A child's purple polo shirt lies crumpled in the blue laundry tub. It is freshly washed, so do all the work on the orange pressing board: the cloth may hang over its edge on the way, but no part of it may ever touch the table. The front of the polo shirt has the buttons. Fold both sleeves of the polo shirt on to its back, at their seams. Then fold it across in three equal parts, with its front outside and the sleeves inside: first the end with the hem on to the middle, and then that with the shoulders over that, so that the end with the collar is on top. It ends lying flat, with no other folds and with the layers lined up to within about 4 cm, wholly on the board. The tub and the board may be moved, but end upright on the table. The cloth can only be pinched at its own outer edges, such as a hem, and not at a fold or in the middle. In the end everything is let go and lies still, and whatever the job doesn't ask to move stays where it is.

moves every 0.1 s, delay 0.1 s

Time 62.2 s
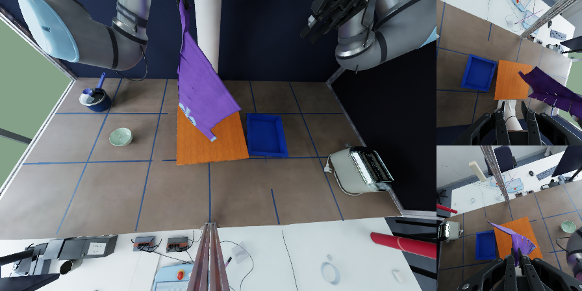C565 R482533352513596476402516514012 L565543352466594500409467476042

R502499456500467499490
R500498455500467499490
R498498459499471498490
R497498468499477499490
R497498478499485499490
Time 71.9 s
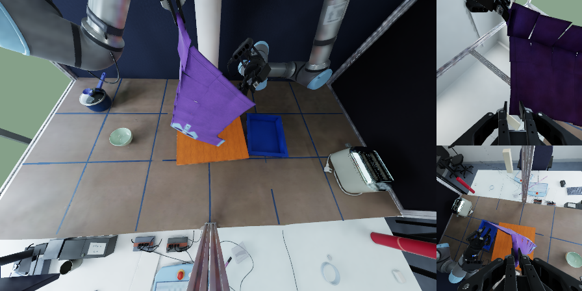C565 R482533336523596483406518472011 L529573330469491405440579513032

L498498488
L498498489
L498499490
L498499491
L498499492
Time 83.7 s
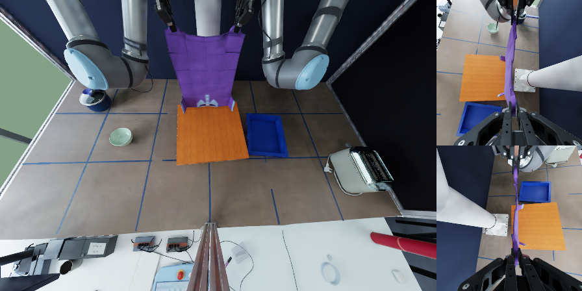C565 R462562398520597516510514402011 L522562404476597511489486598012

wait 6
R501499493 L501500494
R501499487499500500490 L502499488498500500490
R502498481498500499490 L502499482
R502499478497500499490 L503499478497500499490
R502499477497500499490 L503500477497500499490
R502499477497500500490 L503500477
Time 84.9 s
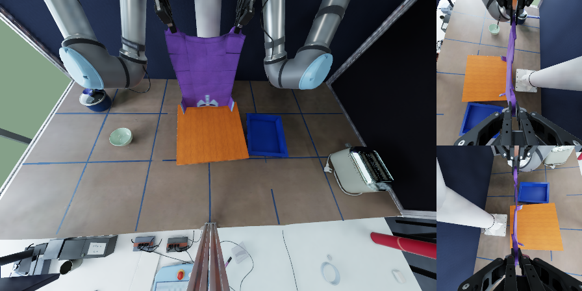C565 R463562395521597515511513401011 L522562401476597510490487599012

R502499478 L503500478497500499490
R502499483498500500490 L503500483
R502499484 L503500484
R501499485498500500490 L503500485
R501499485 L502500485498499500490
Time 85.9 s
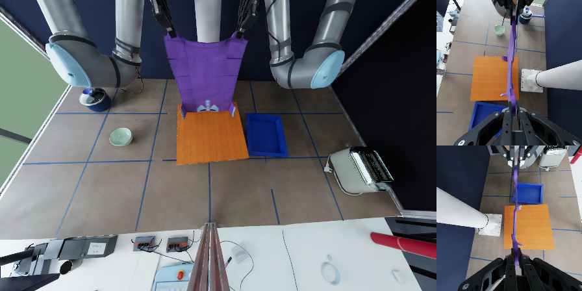C565 R464561385521597511511509401011 L523561391477597506489492599012

R501500491 L502500490
R500500492 L502500491
R500500492 L501500492
R500500493 L501500493499500499490
R500500493 L501500493
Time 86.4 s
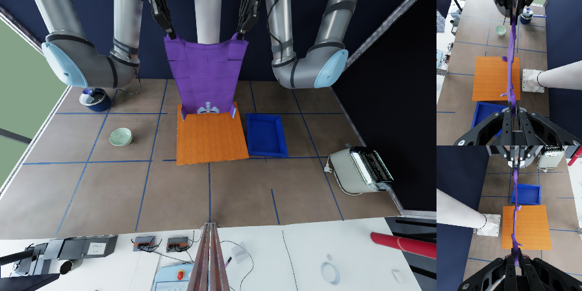C565 R464561382522597509511507401011 L523561388477597505490493599012

R500500494499500500490 L501500494
R500500494 L501500494
R500500495 L501500495
R500500495 L501500495
R500500495 L501500495
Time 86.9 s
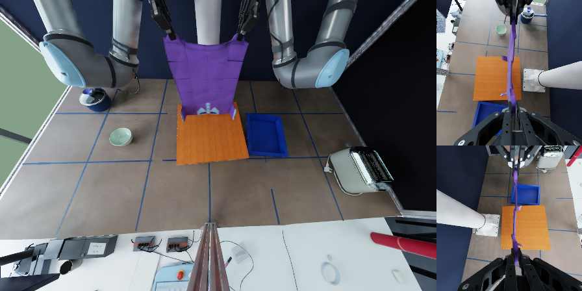C565 R465561381522597509511507401011 L523561387477597504490493599012

R500500495 L501500495
R500500494 L501500495499500500490
R500500494 L501500495
R500500495499501500490 L502500495
R500500495 L502500494
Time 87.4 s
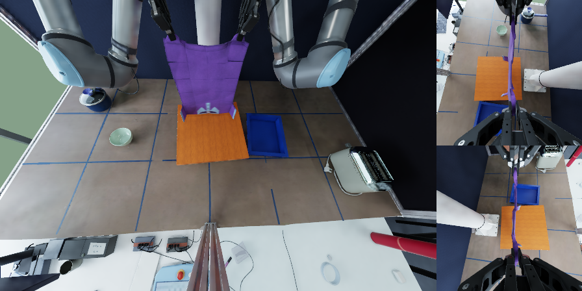C565 R465560379522597509511506401011 L523561386477597504490494599012

R500501496 L502501495
R499501497 L501501496
R499501497 L501501497
R499501498 L501501498
hold
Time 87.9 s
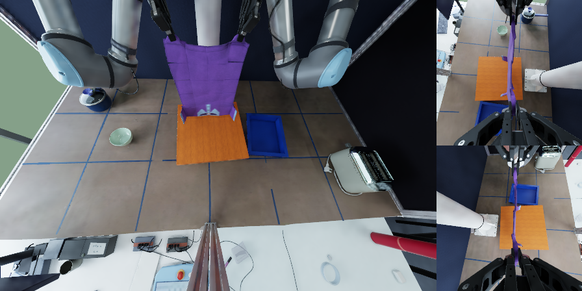C565 R465560379522597508511505401011 L524561385477597503490494599012

hold
hold
hold
hold
hold
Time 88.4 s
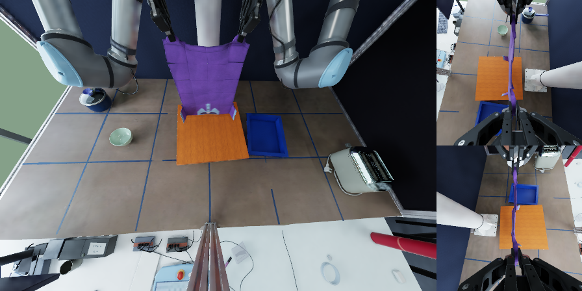C565 R464561378522597508510505401011 L524561385477597503490494599012

hold
hold
hold
hold
R499504504 L499504505
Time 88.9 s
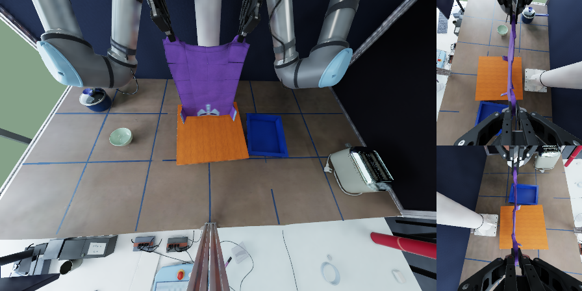C565 R464561378522597508510505401011 L524561385477597503490494599012

R499508508 L499508508
R498513512 L499513512
R498516515 L499516515
R497518516 L499518516499499500490
R497518517 L498518516
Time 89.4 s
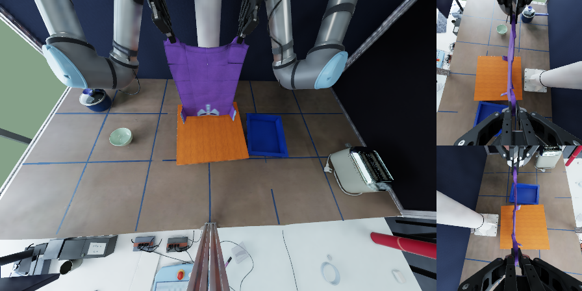C565 R464563381522597508510505401011 L524563387477597503490494599012

R498516514 L499516514
R498516514502499501490 L498516514501499500490
R498517514503499501490 L498517514504500500490
R498518515505499501490 L498518515506500501490
R498519516506500501490 L498519516507500501490
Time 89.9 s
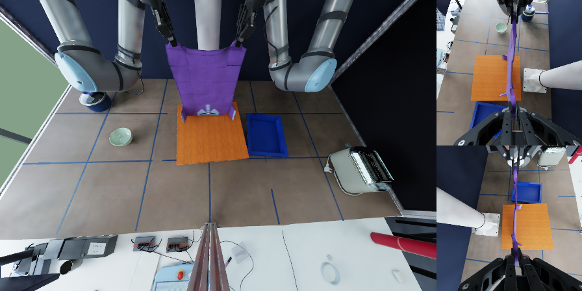C565 R463568385522597509511507401011 L523568391477597503489494599012

R498519517507500501490 L498519517507500501490
R498519517508500501490 L498519517507500501490
R498519517508500501490 L498519517508500501490
R498517515507500501490 L498517515507500501490
R498516516506500501490 L498516516506500501490
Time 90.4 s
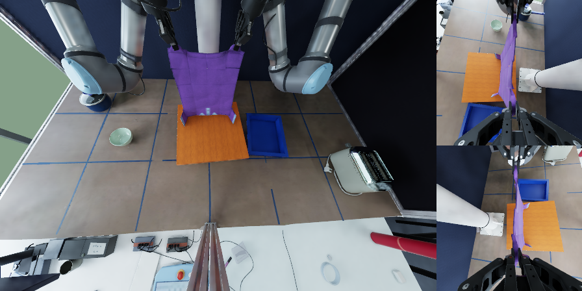C565 R463574390521597516511514402011 L523574396477597511489486598012

R498514517505500501490 L498514517504500501490
R498513518504500500490 L498513518503500501490
R498512518 L498512518503500500490
R498510517 L498511517
R499509516 L498509516
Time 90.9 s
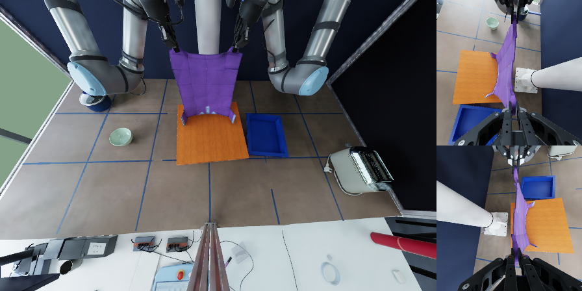C565 R462578395520596520511519402011 L522578401476596515489482598012

R499508514502500500490 L498508514502500500490
R499508513 L498507513
R499507512 L498507512
R499506510 L499506510
R499505509 L499505509
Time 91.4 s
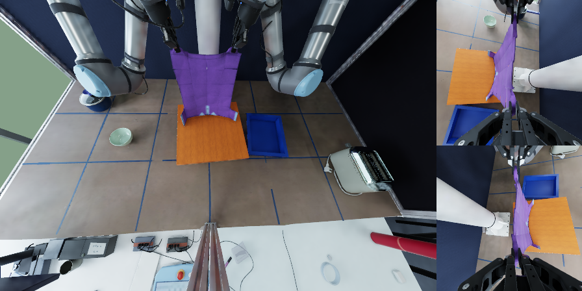C565 R462580399520595522511520403011 L522580405476596517489480597012

R499504508 L499504508
R499504508 L499504508
R499503508 L499503508
R499503507 L499503507
R499502507 L499503507
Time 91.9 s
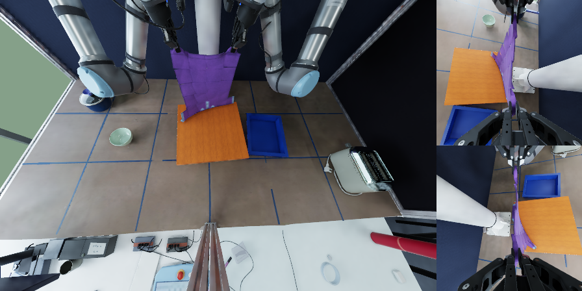C565 R462581401520595522511520403011 L521582407476596517489480597012

R499502506 L499502506
R499502505 L499502505
R500502505 L500502505
R500502505 L500502505
R500502505 L500502504
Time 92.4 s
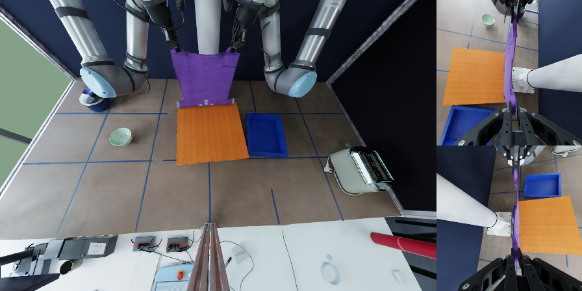C565 R461582403520595522511520403011 L521582409476596517489480597012

R500502505 L500502504
R499502504 L499502504
R499502504 L499502504
R499502504 L499502505
R500501504 L499502505
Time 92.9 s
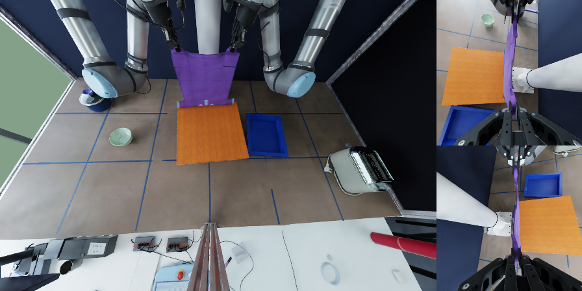C565 R461582404520595522511520403011 L521583410476596517489480597012

R500501505 L500501505
R500501504 L500501504
R500501503 L500501503
hold
hold
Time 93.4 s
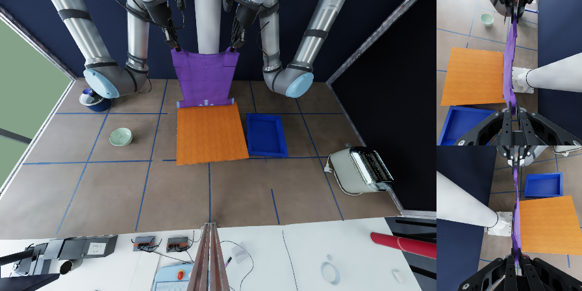C565 R461583405520595522511520403011 L521583411476596517489480597012

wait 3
R501502495 L501502494
R502505489501500501490 L501504489501501500490
R503507484 L501506483
R503508480 L502508479
R503509479502500500490 L502508479
R503510479 L502510479
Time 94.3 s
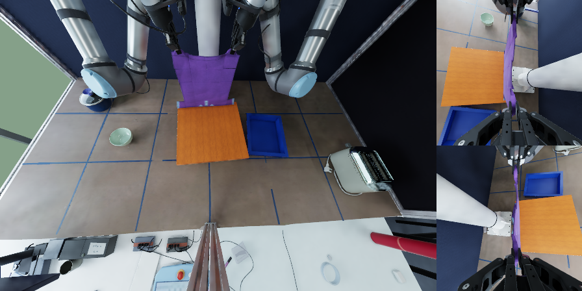C565 R462584402520595523511521403011 L521585408476595518489479597012

R503512479 L502512480
R503514480 L502514480
R502515480 L502515480
R502516480 L502516480
R502516480501501500490 L502516480
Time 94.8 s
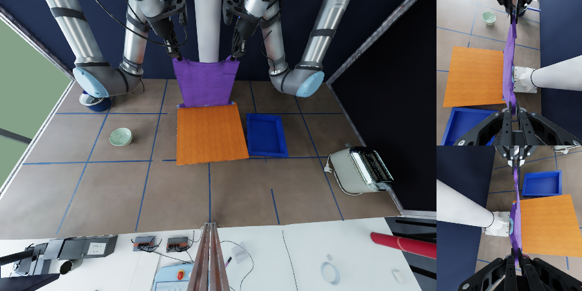C565 R463588396520595524511523403011 L522588403476595518490479597012

R502516480 L502516480
R502514483 L502514483
R502514483 L502514483
R501514483501500501490 L502514483
R501515482 L502515482
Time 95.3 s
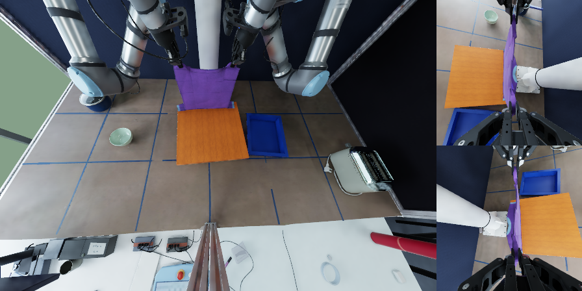C565 R463593391520595525510523403011 L522593397476595518490479597012

R502516481 L502515481
R502516481 L502516481
R502516481501500500490 L502516480
R502516481 L502516480
R501514483 L502514483
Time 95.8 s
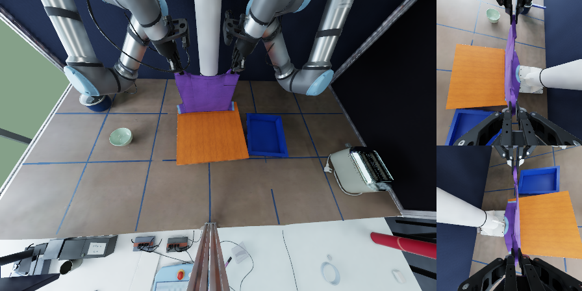C565 R464598386519595526510524404011 L523598392476595518490479597012

R501514483 L502514483
R501514482501500500490 L502514483
R502515482 L502515482
R502515481 L502515481
R502516481502500500490 L502516480
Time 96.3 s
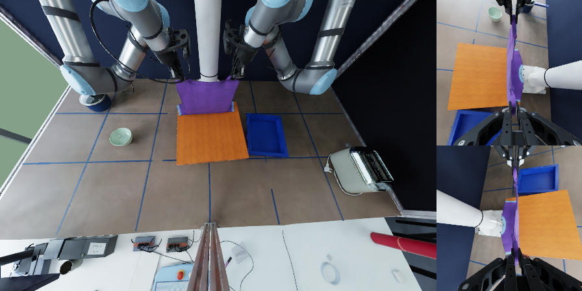C565 R464602381519594527510525404011 L523602387476595518490479597012

R502516480 L503516480
R502516480 L503516480
R501514483 L503514483
R501514483 L502514483
R501514483 L502514483
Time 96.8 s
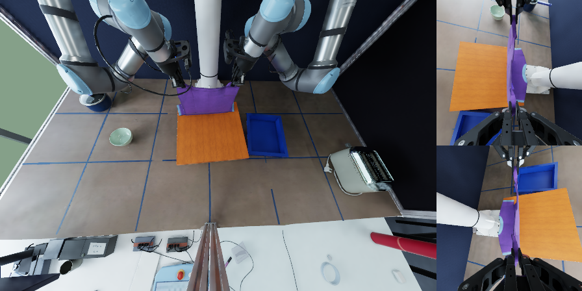C565 R465607376519594528511526404011 L524607382476595518490479597012

R501515482 L502515482
R502516481501500500490 L502515481
R502516480 L503516480
R502516480 L503516480
R501516480 L503516480
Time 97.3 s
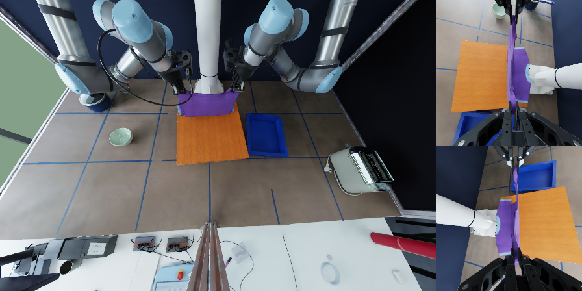C565 R465612371519594529511527404011 L524612377476595518490479597012

R501514483501501500490 L502514483
R501514483 L502514483
R501514482 L502514482
R501515482501500501490 L503515482
R501515481 L503515481
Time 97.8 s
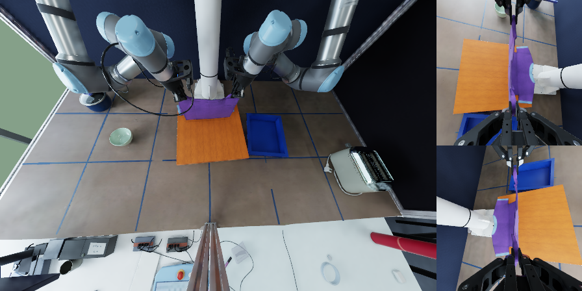C565 R466616365519594529510528405011 L525616372476595518490479597012

R502516480 L503516480
R502516480501500500490 L503516480
R503515480 L503516480
R502513483 L502514483
R502513483 L502514483
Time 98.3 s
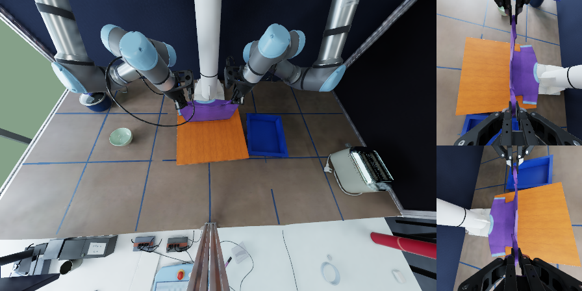C565 R466621360519593530510529405011 L525621367476595518490479597012

R501514482501500500490 L502514482
R501515481 L503514481
R501515481 L503515481
R502515480501500500490 L503516480
R502515480 L503516480
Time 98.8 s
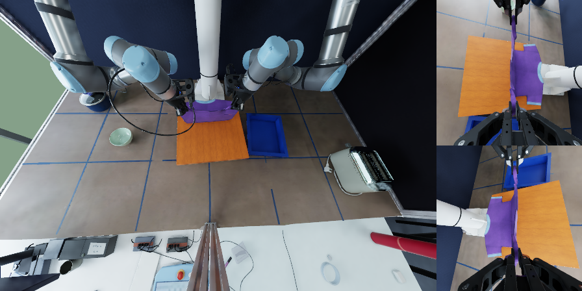C565 R467626355519593531510530405011 L526626362476595518490479597012

R503515480501500500490 L503516480
R502513483 L503514483
R502513483 L503514483
R502513482501500500490 L503514482
R502513481 L503514481
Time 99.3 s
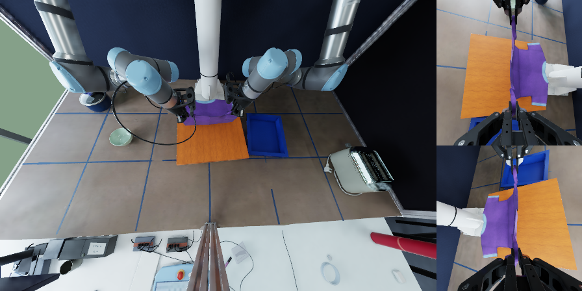C565 R467631350519593532510531405011 L526630357476595518490479597012

R503514481 L503515481
R503514480 L503515480
R503514480501500500490 L502515480
R503514480 L502515480
R502512482 L502513482
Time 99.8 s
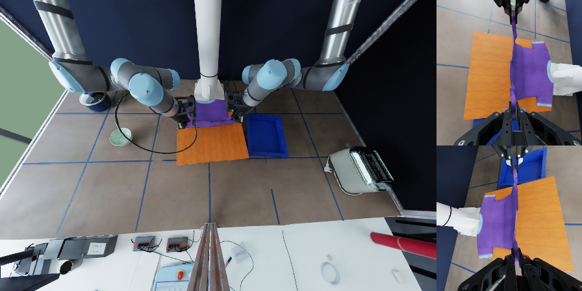C565 R468635345518593533510532406011 L527635351476595518489479597012

R502512482 L501513482
R502513482501500500490 L502513482
R502513482 L502513481
R502514481 L502514481
R502514480 L502514480
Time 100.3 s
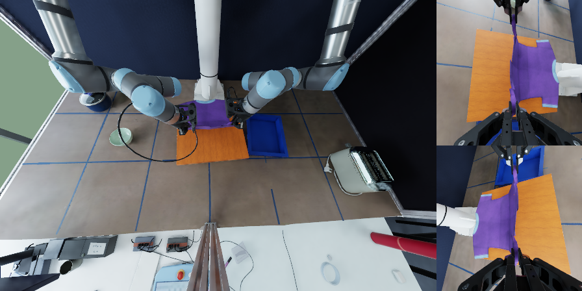C565 R468640340518592534510533406011 L528640346476595518489479597012

R503514480501500500490 L502514480
R503515480 L502515480
R502512482 L501512482
R502512482 L501512482
R502512482 L501512482
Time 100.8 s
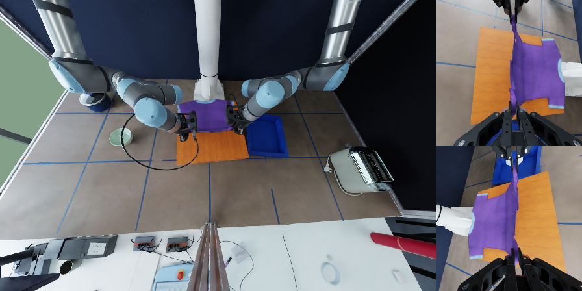C565 R469645334518592535510534406011 L528645341476595518489479597012

R502513481 L502513481
R503514481 L502514480
R503514480501501500490 L502514480
R503514480 L502515479
R503514480 L502515479
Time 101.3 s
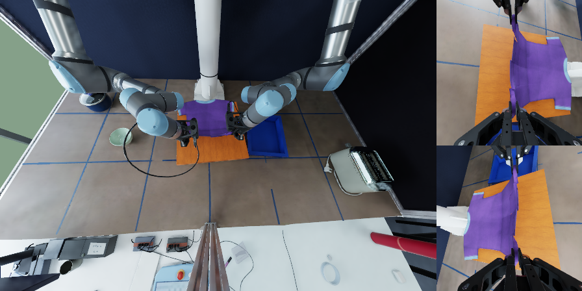C565 R469649329518592535510534406011 L529649336476595518489479597012

R502512482 L502512482
R502512482 L502512482
R502512482 L502512482
R502513481 L501513481
R502514480 L501513480
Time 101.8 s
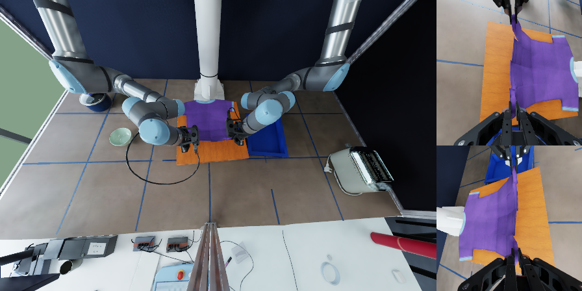C565 R470654324518592536509535407011 L529654331476595518489479597012

R502514480 L502514479
R503514479 L502514479
R503514479 L502514479
R502511482 L502512482
R502511482 L502511482
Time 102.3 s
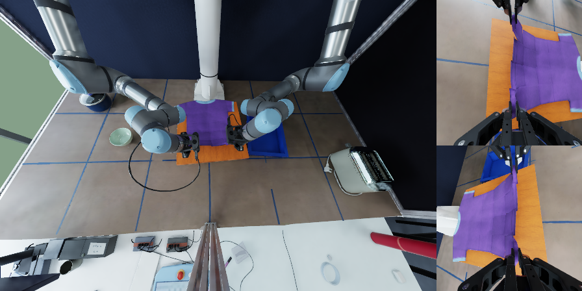C565 R471659318518592536509535407011 L530659325476595518489479597012

R502511481 L502511481
R502512480 L502512480
R503512479 L502513479
R503513479 L502513479
R503513479 L502513479
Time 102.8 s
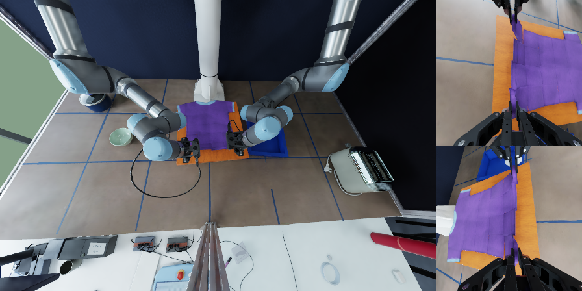C565 R471663314518592536509535407011 L530663320476595518489479597012

R503513479 L502513478
R502511482 L502511481
R501508486500500500538 L501507486500500501539
R500505491500500500538 L501503490500500501539
R499502494500500500538 L500500494500500501539
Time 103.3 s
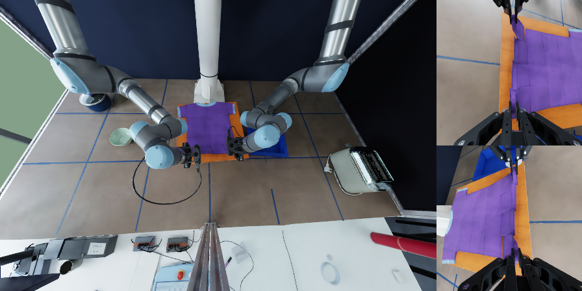C565 R472667308518591536510535407011 L531668315476595518490479597012

R499501496500500500538 L500499496500500501539
R500499497500500500526 L500498497500500501532
R501498498500500500512 L500498497500500500517
R501498498 L500498497
R500498498 L500498498
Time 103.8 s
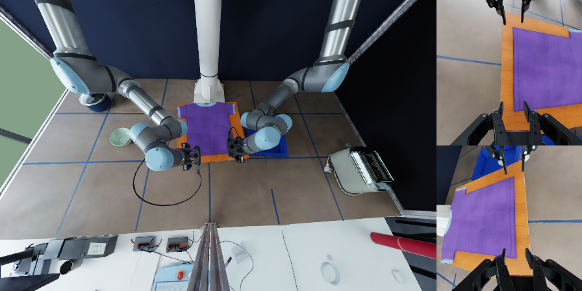C565 R472667308518591536510535407049 L531668314475595519490478597051

hold
hold
hold
hold
hold
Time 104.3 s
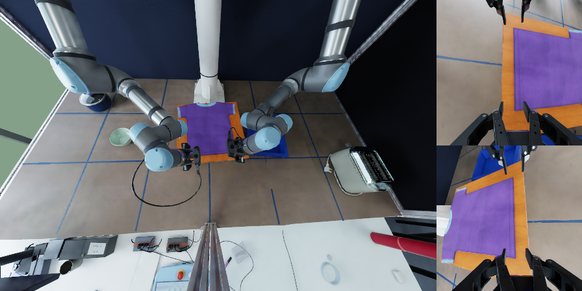C565 R472667307518591536509535407049 L531667314476595519489478597050

hold
R500486497494500502500 L500485497497500497500
R501471494489501505500 L501471494495500493500
R492452501484501508500 L508452502492500490500
R482438508481502510500 L515436512491499487500
R482448510485502508500 L514447513493499490500
R484462509490501506500 L513462512495499493500
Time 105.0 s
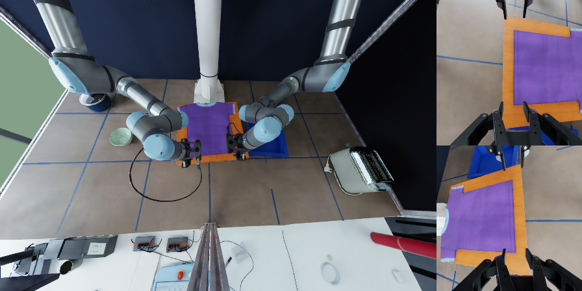C565 R471657307513596525507525403049 L532657314483598513488485598050

R489478506494501503500 L509479508497499496500
R493490503497500502500 L506490505
R496496501 L503496502
R498499501 L502499501
hold
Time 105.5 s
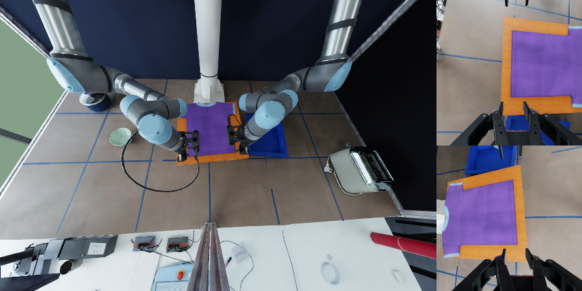C565 R468649309510598518506518402049 L534650317487599509487489599050

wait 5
L500501501
L499503505501498499500
L499507511501496499500
L498511518501493498500
L496516526501490497500
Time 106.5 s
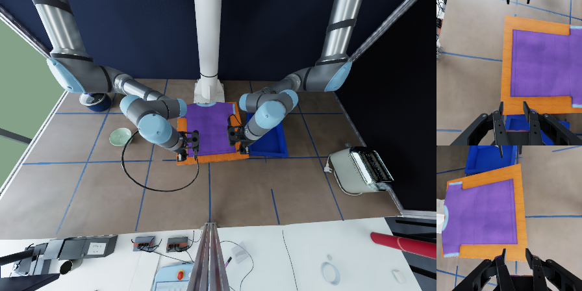C565 R467650309509598518506518402049 L535650317488599509485489598050

L495521534502486496500
L495524541502483495500
L495527548502480494500
L495529554502477493500
L496529560501475493500
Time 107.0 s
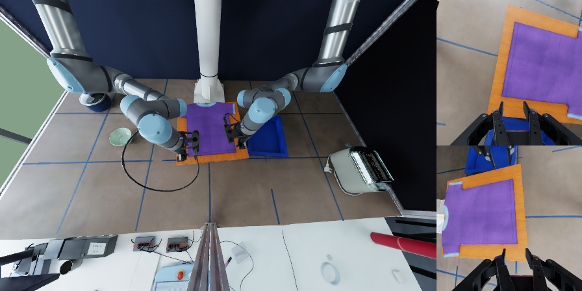C565 R468650309509598518506518402049 L534657327490599509470488595050

L496529565501472493500
L497528569500471493500
L498527572500469493500
L500524574499468494500
L501522575499467494500
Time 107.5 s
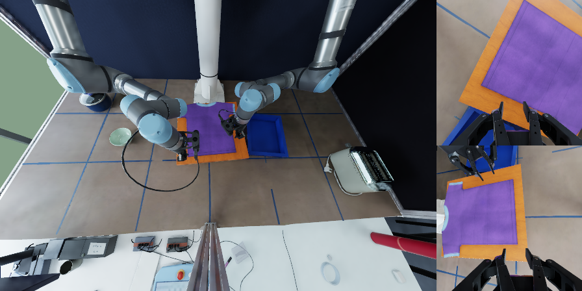C565 R468649309509598518506518402049 L533665346495600508443491582050

L503518576499467494500
L504515576499466495500
L505511575498466495500
L506508573498466496500
L507505571497467497500
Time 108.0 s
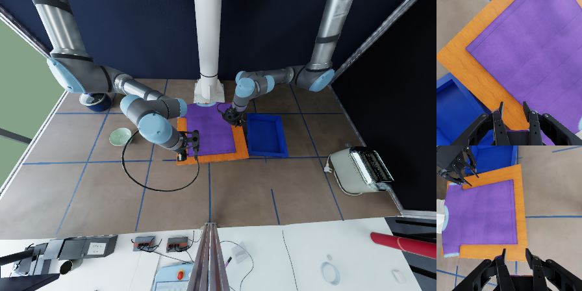C565 R468649309509598518506518402049 L535671371499600505416496554050

L508502567497468497500
L508499563497469498500
L508496559498471498500
L508494554498473499500
L508493549498475499500
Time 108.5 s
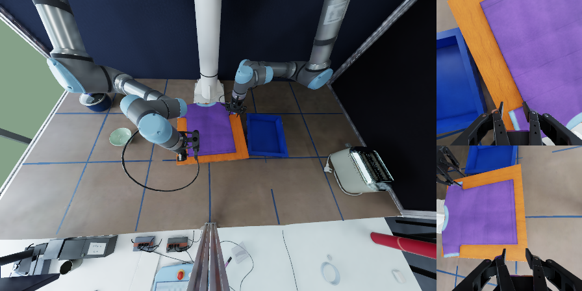C565 R468649309509598518506518402049 L537672388500600503404500527050

L508492543498477500500
L507492537498480500500
L506492531498483500500
L505493525499487500500
L504495518499490500500
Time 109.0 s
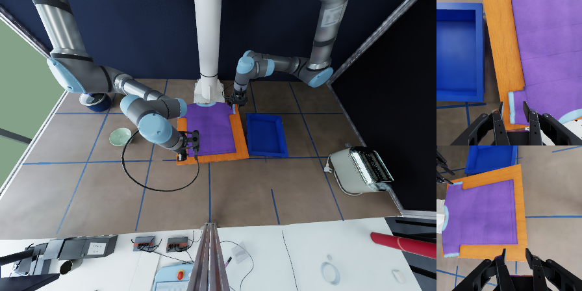C565 R468649309509598518506518402049 L540670400500600501400500504050

L502496512499494500500
L501497507500497500500
L500498504
L500499503
L500499502
